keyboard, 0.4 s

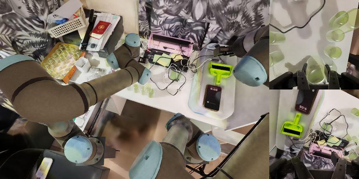R 388 506 418, 0 88 47, -100 2 -3, 67. L -23 816 514, -1 100 0, -19 0 -98, 43. Camera 937, -2 90 44, 100 2 0

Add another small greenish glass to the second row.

R> x1 L> d34 r10 s57 e6 x40
